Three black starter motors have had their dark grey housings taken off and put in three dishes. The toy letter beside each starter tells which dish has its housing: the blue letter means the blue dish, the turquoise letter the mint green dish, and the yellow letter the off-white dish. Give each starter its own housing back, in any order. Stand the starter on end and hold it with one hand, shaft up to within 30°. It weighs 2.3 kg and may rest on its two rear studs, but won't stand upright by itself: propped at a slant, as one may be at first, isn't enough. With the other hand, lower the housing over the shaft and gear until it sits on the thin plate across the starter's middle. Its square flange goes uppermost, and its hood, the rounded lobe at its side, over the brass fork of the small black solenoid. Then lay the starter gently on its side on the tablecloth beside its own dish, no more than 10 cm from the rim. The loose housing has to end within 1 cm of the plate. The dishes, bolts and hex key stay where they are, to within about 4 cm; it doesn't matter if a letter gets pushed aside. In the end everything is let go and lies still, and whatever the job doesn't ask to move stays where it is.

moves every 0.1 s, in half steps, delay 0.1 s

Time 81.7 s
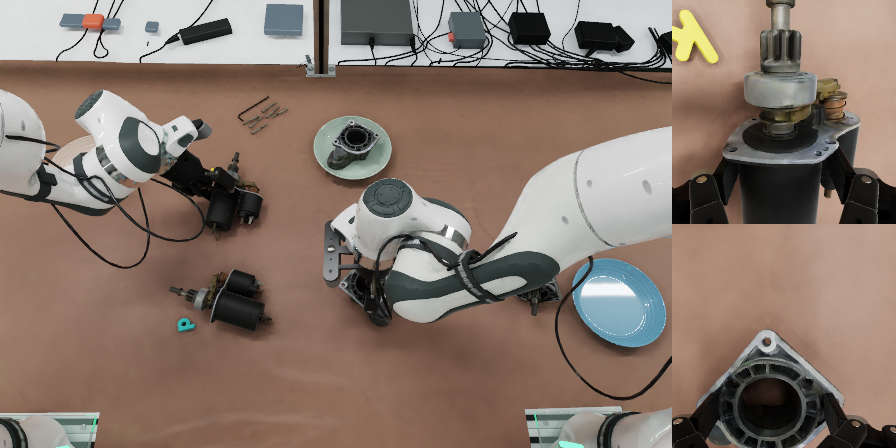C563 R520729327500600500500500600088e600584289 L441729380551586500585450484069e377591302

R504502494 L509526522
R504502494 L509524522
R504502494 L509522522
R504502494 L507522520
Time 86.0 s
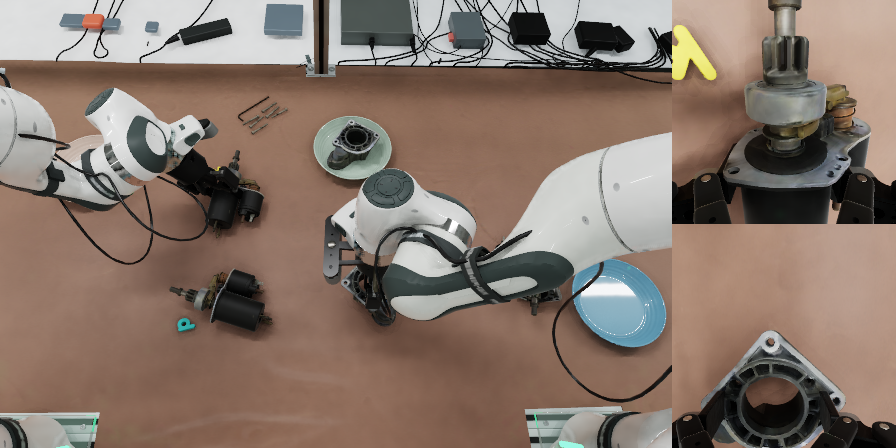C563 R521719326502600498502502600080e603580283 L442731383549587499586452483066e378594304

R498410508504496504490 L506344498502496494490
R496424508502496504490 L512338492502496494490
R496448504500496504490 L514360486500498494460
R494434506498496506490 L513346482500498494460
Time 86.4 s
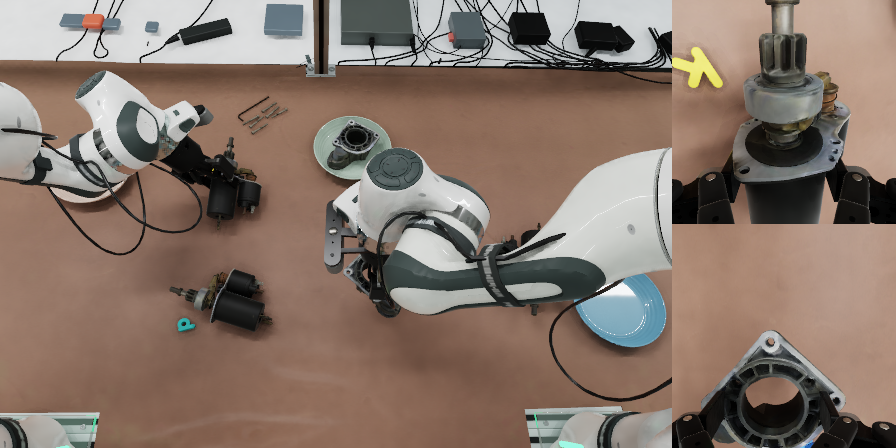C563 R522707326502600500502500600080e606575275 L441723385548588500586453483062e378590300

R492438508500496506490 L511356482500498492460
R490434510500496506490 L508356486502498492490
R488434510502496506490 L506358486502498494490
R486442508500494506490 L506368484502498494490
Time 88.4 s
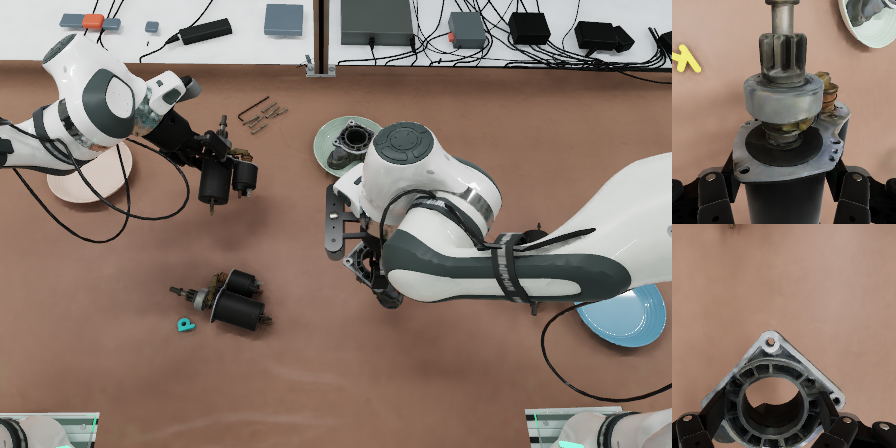C563 R521696327500600500500500600080e609573269 L442701382550586500585450484062e376580288

R500506500 L504510510
R498504500 L504506510
R498504502 L504502512
R496502502 L504498514
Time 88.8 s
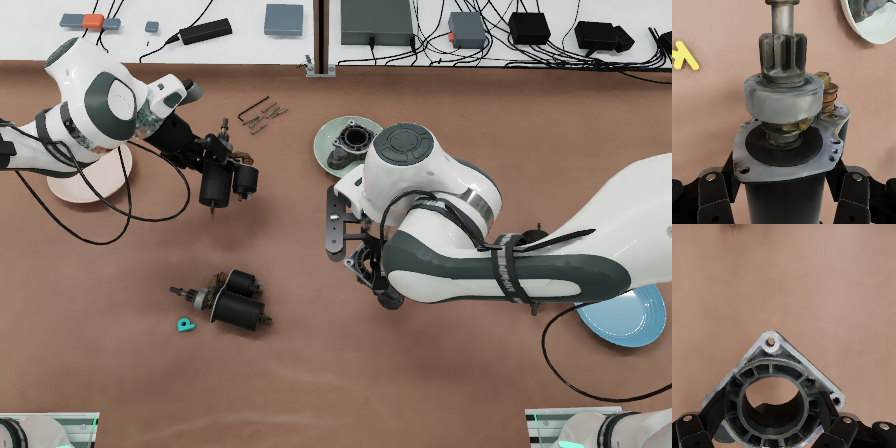C563 R521696327501600500500500600080e609573269 L442702381551586499585450483062e376581288

R496502502 L504496514
R496502502 L502496510
R496502502 L500500506
R496502502
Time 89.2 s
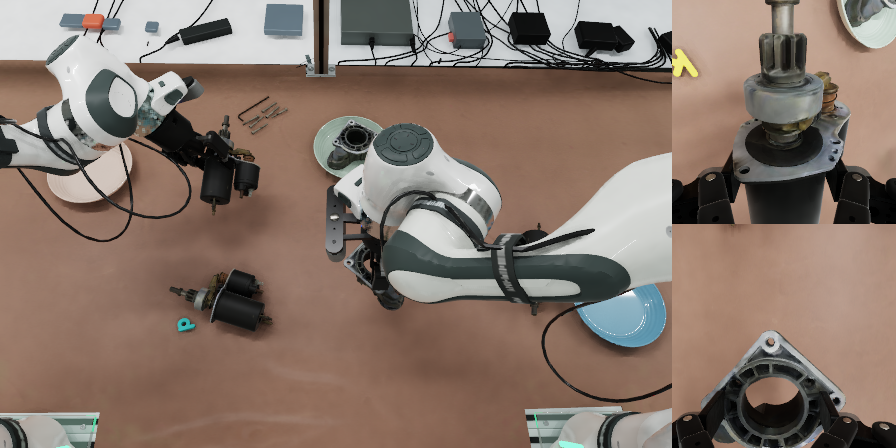C563 R521697326501600500500500600080e608573269 L442702383551586500585449483062e376581289

R496500502 L498504498
R496500504 L498502498
R498498502
R498498502
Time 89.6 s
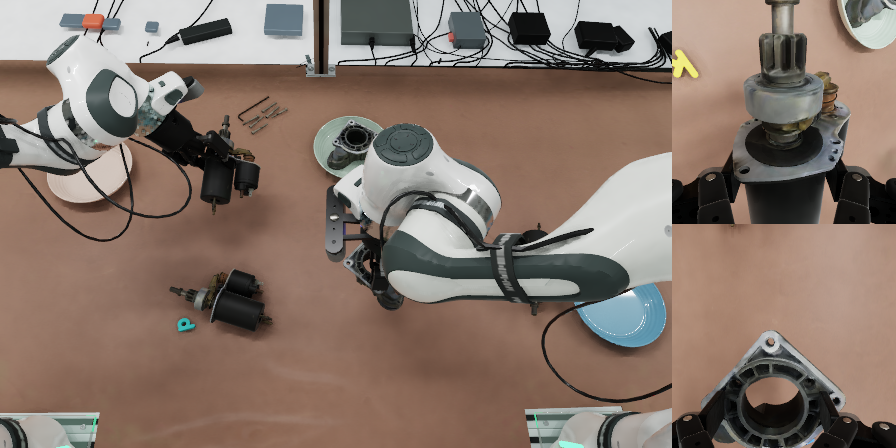C563 R521697326500600499500501600080e608573269 L442702383551586500585449483062e376581289

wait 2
L504498494502502498490
L510496490504504496490
L525492481508512488490
L539490469513518482490
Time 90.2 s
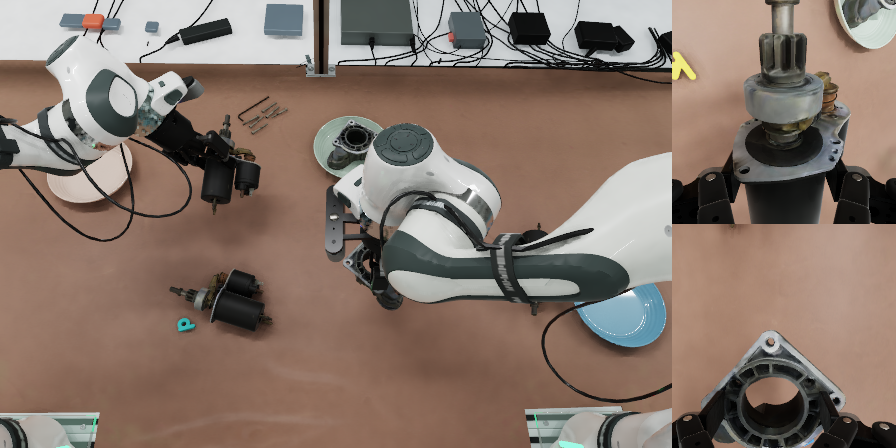C563 R521697327500600500500500600080e608573269 L443702383553585500583448481062e376581289

L553486456517526474490
L560484444521530471490
L562482438521532469490
L560480436523532469490
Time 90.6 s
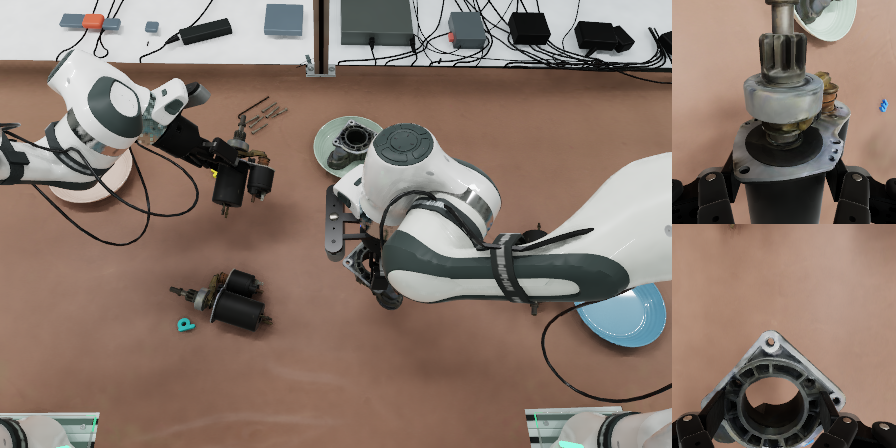C563 R521697327500600500500500600080e608573269 L452700380564577500572440465062e375581289

L560478436521532469490
L560476434521534467490
L564472432519536465490
L566472432517536462490
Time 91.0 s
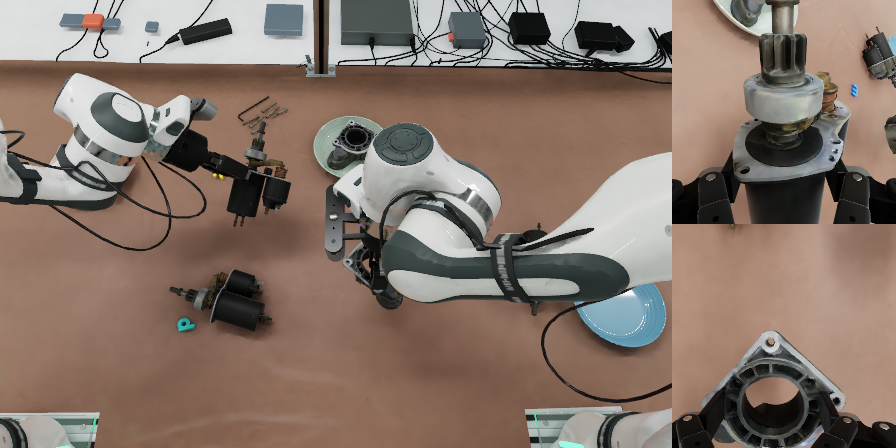C563 R521697327500600500500500600080e608573269 L461698373575566499554436445062e374581289

L570472434515536462490
L572472434515536460490
L574472434513538460490
L576468434513538458490
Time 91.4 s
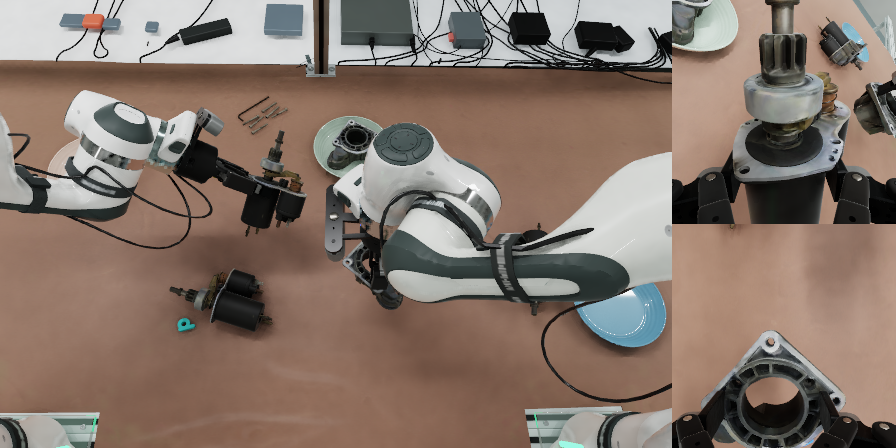C563 R521697327500600500500500600080e608573269 L469695366583555493536438430062e374581290

R504490500500502500490 L580466436513538456490
R506480502500504500490 L584462440511538454490
R516448502496510500490 L586460443511538454490
R524418503494516498490 L586458443509538452490
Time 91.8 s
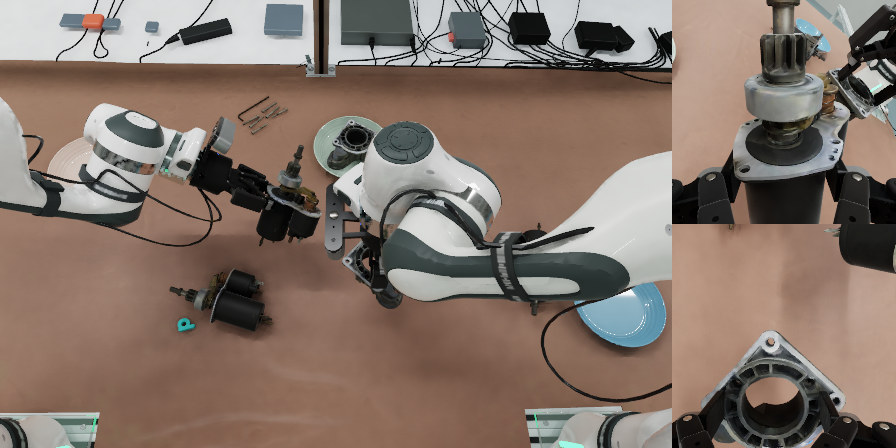C563 R520696327500600500501500600080e609573269 L479693357589542481508446417062e373585295

R540372505492524498490 L584458440509538452490
R550336508492528498490 L584458436507540452490
R558312508492532498490 L584458434507542454490
R562300506492534498490 L584460429507544456490
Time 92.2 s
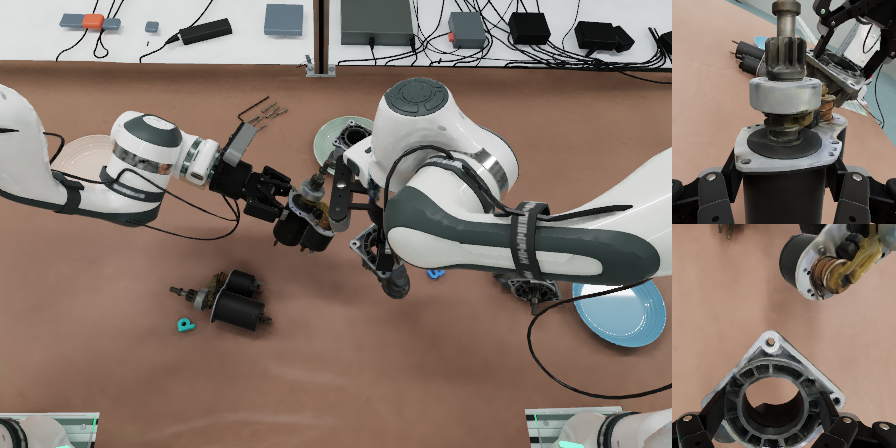C563 R524680329501600494513506599080e611571263 L490690351591529471485458411062e374590301

R560306504490536498490 L582462424507546458490
R556314504490538498490 L580464420507548458490
R544338503490538500490 L578464418507548458490
R530358505488536500490 L576464418507550456490
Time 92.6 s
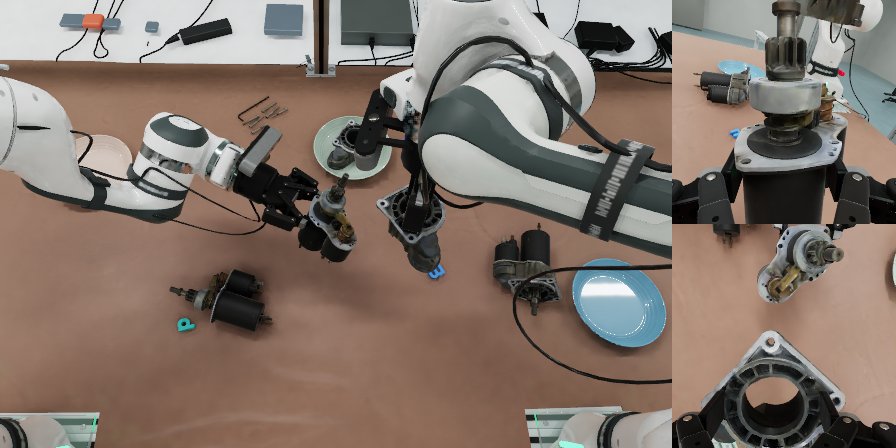C563 R533651331502600490528509595080e615569254 L500687345589518457463474411062e377597307

R498394508488532500490 L572464420505548458490
R468418509488530500490 L568464424503546460490
R424456512488528500490 L558466432499540464490
R391486517486526500490 L548468437497536470490
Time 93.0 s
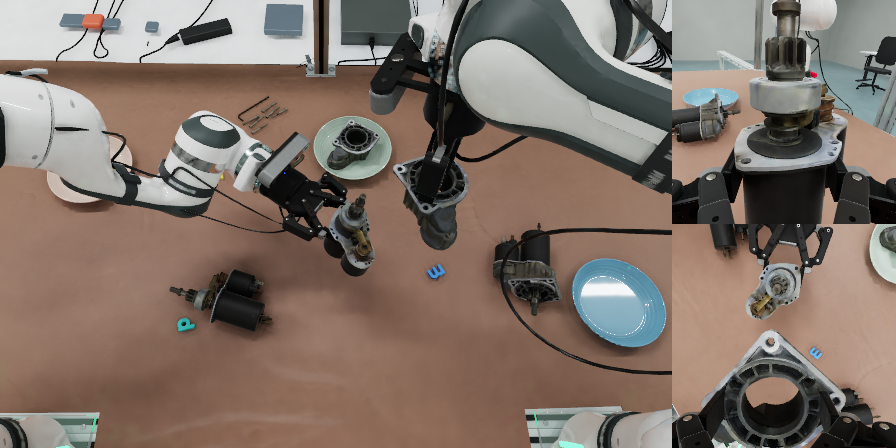C563 R534633332500599488542511590080e615569255 L511684338581511443444492418062e382606312

R383508518486522500490 L534470445493530476490
R391516521488518498490 L521472451491526480490
R421516522492512496490 L511474456486522486490
R447508520496510496490 L503476460484518490490
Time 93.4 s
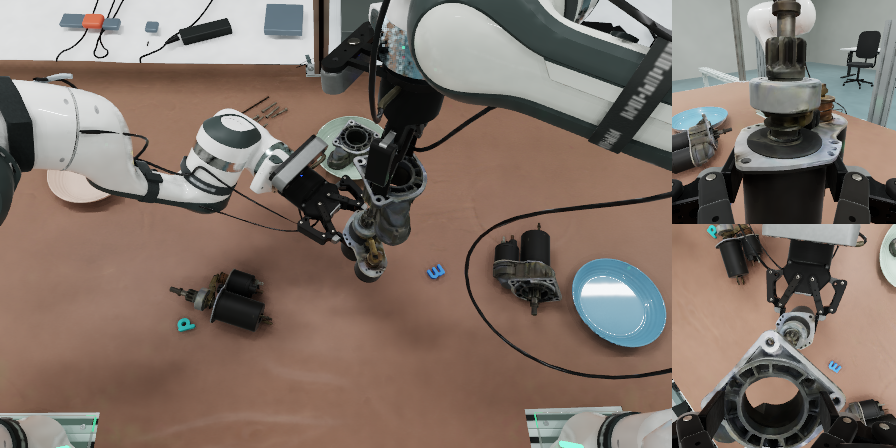C563 R519633333497598482550517585080e611572267 L516683335577508436436502423062e386611314

R472506515498506496490 L499478460482516491490
R490508510500506494490 L499480458480514493490
R498518506502504494490 L497480456480514493490
R502528502502504494490 L497480456480514493490
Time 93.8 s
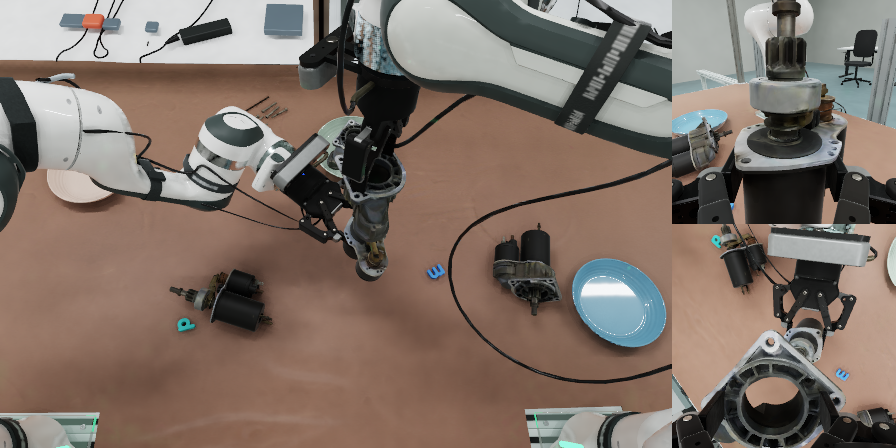C563 R513635335496598480552519583080e608575274 L517683335576507435435504424062e387613315

R500540502502504494490 L499480462482512493490
R500550502504504494490 L499484476484508496490
R500556502504504496490 L498486492490504500490
R500556502506504496490 L498492502494502502490
